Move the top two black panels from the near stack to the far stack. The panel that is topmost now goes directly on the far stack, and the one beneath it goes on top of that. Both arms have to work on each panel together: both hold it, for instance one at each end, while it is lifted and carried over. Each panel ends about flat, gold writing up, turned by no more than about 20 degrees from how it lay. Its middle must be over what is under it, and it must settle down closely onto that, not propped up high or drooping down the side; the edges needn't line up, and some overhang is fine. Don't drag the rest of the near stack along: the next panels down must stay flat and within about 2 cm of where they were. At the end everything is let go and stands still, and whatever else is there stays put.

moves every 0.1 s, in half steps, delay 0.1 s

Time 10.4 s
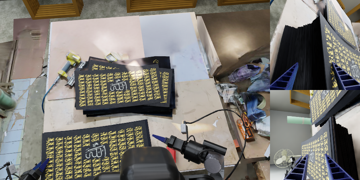C567 R523753299418530548534594500036e586751208 L388770273532547582570430512071e417729180

hold
hold
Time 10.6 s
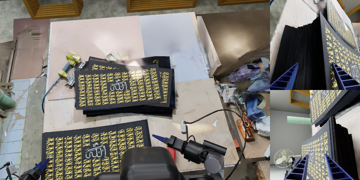C567 R523753299418530548534594500036e586751208 L388770273532547582570430512071e417729180

L497504499
L496504499
L485502499
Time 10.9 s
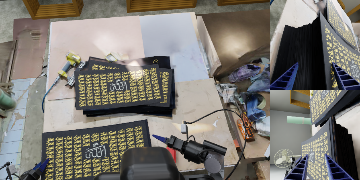C567 R523753299418530548534594500036e586751208 L388770273533547582570430512071e417729181

L473500496
L469498496
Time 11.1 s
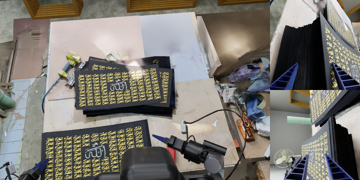C567 R523753299418530548534594500036e586751208 L387770273533547582570429512071e416729181

L469498496
L482492498502498487500
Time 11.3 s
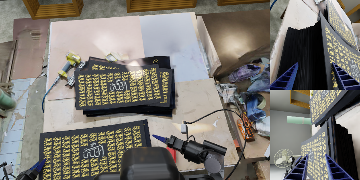C567 R523753299418530548534594500036e586751208 L384769273533547582570429512072e414729182

L494486502505498471500
L504484505504498463500
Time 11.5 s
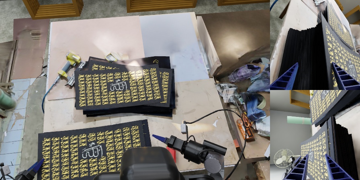C567 R523753299418530548534594500036e586751208 L383768272536544583565425512071e412729184

L506484504504498463500
L506482504505498465500
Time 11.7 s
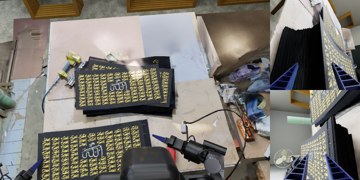C567 R523753299418530548534594500036e586751208 L384766273541537584554417511071e410729186

L504482505504498463500
L504482507504498463500
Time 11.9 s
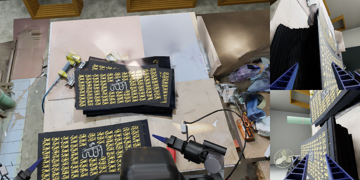C567 R523753299418530548534594500036e586751208 L384764273545530584542410510071e408730188

L506482506505498465500
L503490503504500480500
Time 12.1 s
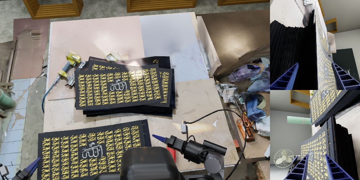C567 R523753299418530548534594500036e586751208 L385762274548522585530405508071e407731190

hold
hold
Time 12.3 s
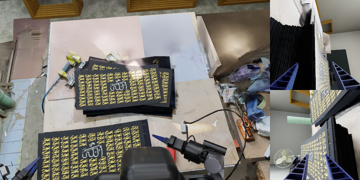C567 R523753299418530548534594500036e586751208 L385762274549519585524403508071e406732192

hold
hold
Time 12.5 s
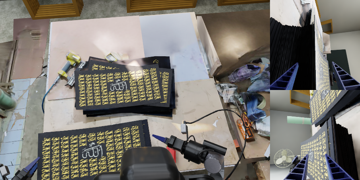C567 R523753299418530548534594500036e586751208 L385762274549519585524403507071e406732192

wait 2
R503510491500508506500 L500498500500500500460
R506522481502516512500 L500498500500500500460
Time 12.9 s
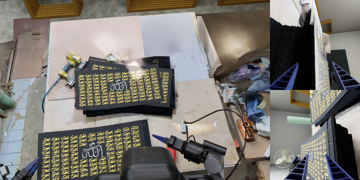C567 R524753299418529550533594500036e583750204 L385762274549519585524403507057e406732192

R509536472501524516500 L500500500500500500460
R508542468500528519500e438442403 L500500500500500500462
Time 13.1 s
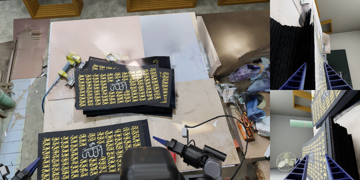C567 R524756297420525555529596500036e578748198 L385762274549519585524403507032e406732192

R501548470499528522500e447440419 L500500500500500500475
R493554473499528522500 L500500500500500500493e494486494
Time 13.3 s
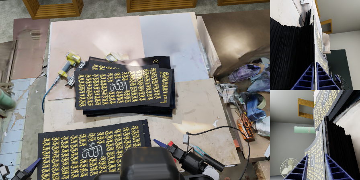C567 R525760294424518563522597499036e570742189 L385762274549519585524403507005e406732192

R494532487498516513500 L504478501499500503500e499474477
R499510496497504505500e521484489 L510460499496500508500
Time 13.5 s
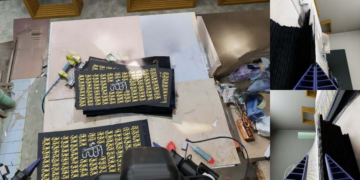C567 R524764292429513569516599497036e564739184 L385761274549519585524403507003e405730191

Re548486492 L528456503499500509500
R497502497 L542470505500500506498
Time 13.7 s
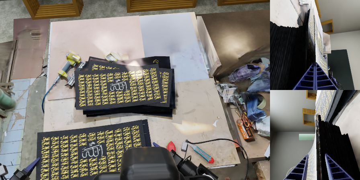C567 R524765292430512570515599497036e566737183 L387756274548521585527404509002e407728187

L541478503499502504498
Re535486497 L535486503
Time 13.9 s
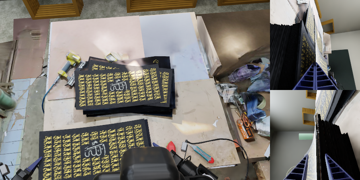C567 R524765292429512570514599497036e569736183 L391754275547522585529405509003e410727184

Re552482497 L530494502
R497502497 L526496502
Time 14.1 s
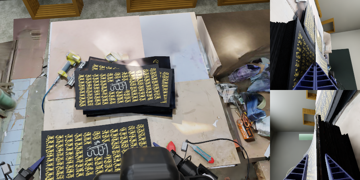C567 R524765292430512570515599497036e571736183 L394752275548523585529405509003e411726182

L520498502501500502498
L518498502
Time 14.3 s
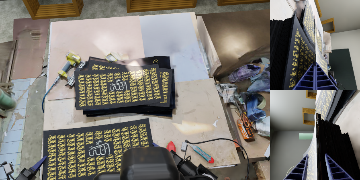C567 R524765292429512570514599497036e573735183 L396752275548523585530405509003e413726181

Re542484501 L515498501
Re544484500 L513498502
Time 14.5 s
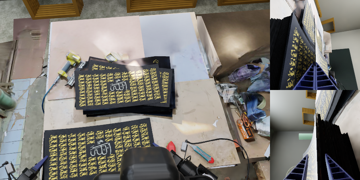C567 R524765292430512570515599497036e574735183 L398752276547523585530405509003e414726180

L513498502
L513498502
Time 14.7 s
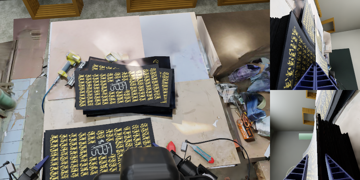C567 R524765291429512570514599497036e577734183 L399751276547523585530405509003e415726180

L508500499
L504502499
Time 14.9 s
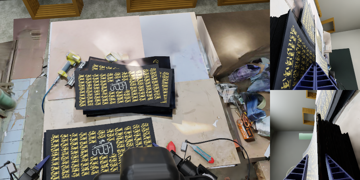C567 R524765292429513570515599497036e577734183 L400751276547523585530405509003e416726179

hold
hold
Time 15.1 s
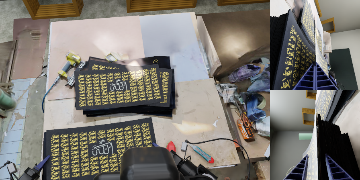C567 R524765292429513570514599497036e578733183 L400751276547523585530405509003e416726179

hold
hold
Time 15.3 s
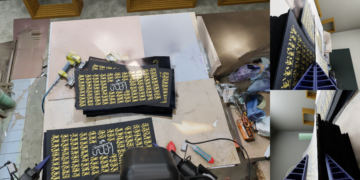C567 R524765292429513570514599497036e578733183 L400751276547523585530405509003e416726179

hold
hold
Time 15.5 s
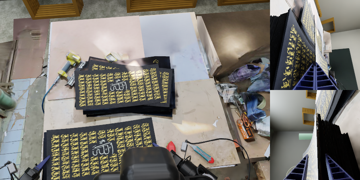C567 R524765292429513570514599497036e578733183 L400751276547523585530405509003e416726179

R500500500500500500463
R500500500500500500463
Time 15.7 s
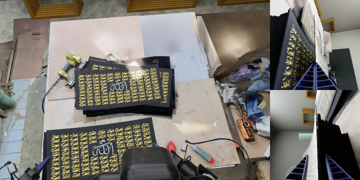C567 R524765292429513570514599497022e578733183 L400751276547523585530405509003e416726179

R500500500500500500478
hold
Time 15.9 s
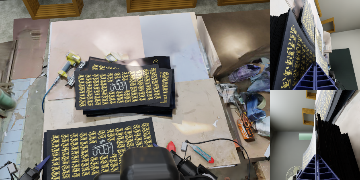C567 R524765292430512570514599497003e578733183 L400751276547523585530405509003e416726179

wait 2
R500486513 L501488515
R502474525497500499497 L503476527498500501498
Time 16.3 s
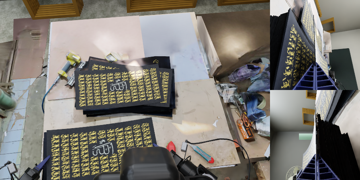C567 R524765292430513570514599496003e579733183 L400751276547523585530405509003e415726179

R505466547497500497497 L506472549497500499498
R508468563 L508476563496500499498
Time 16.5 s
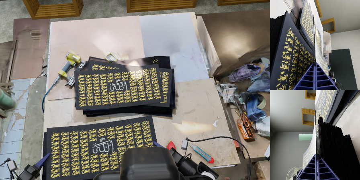C567 R524761296430515569515599493003e584735187 L401748281547525585530405511003e413725180

R508474554501500497497 L510480554
R510482556499500496497 L511488553497502499498
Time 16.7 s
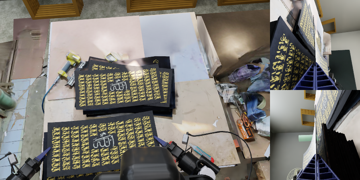C567 R525759302430516569515599493003e589737192 L401746287547526584530405512003e410724182

R513486565 L513494565
R514484573499500496497 L516490573497502499498
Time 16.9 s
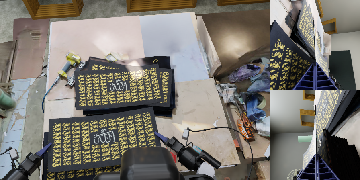C567 R527757309430517569516598492003e594739199 L402746294548526584529405514003e407724185

R509490546 L510494543
R509492546499500498497 L510496543499500498498
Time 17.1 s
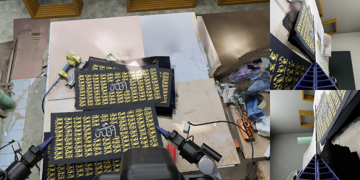C567 R527757313430519569517598491003e597741204 L403745298548527584529405515003e404724187

R514498561497500499497 L514502561
R516492573499500496497 L516498573497500499498
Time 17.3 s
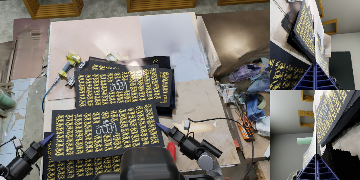C567 R529756320430520569517598489003e600743211 L404746305548528584528405516003e401724191

R509496546 L511498545
R509498546499498498497 L511500545499502498498
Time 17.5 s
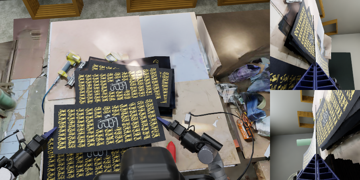C567 R530755325430521569518598489003e602744217 L405746310547529583527405517003e398724195

R512502561495498497497 L514506561497502497498
R514500573 L516504573497500497498
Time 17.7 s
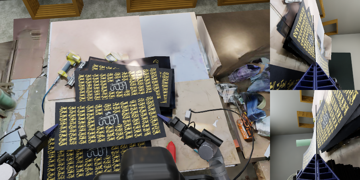C567 R531756329430522568519597488003e603744221 L406746314548529583527405518003e396724197

R509500546 L508502544
R508504544497500499497 L508506544497500499498
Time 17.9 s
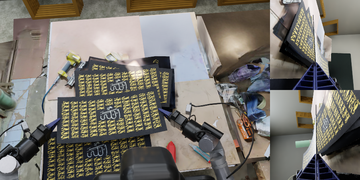C567 R532756336430523568519597487003e604745229 L408747321548530582526405519003e393724203

R511506559495500497497 L511512559
R513504571495500497497 L513510571497500499498
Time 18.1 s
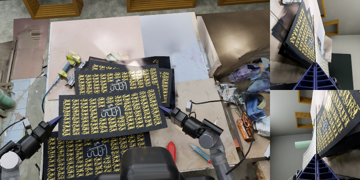C567 R533756341430524567520597486003e605745233 L409748325548531582526405520003e391724207

R508504544 L509506546
R508506544 L508508544497500499498
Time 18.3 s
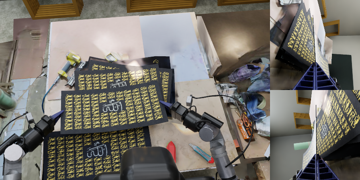C567 R534757347430526567521597484003e605745240 L410749332548531582525406521003e389724212

R511512558496500499497 L511516559497500497498
R511510570495500497497 L513516571497500497498
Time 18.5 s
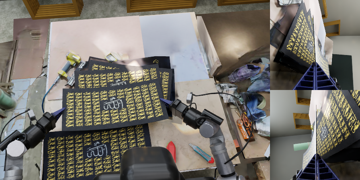C567 R535758352430527567521596483003e604745244 L411751336548532581525406523003e388724217

R507506546 L509508546
R506510544497500499497 L508510544497500499498
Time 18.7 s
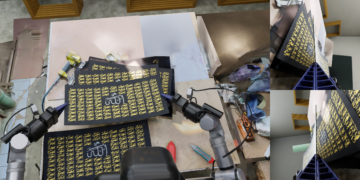C567 R536759358431528566522596482003e603744250 L412753343549533581524406524003e387725223

R510518556496500499497 L511522558
R512518568496500499497 L512522568497500497498
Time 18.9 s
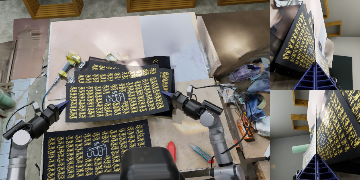C567 R537760363431530566523595481003e602744255 L413754347549534580523406525003e387725228

R506512542 L506514544
R506516542497500499497 L506518542497500499498
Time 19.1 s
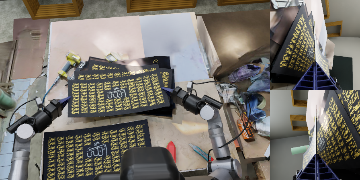C567 R538762370431531565523595480003e600743262 L414757354549534580523406526003e388727235

R508526554495500497497 L508530554497500497498
R510526560 L510530560497498497498
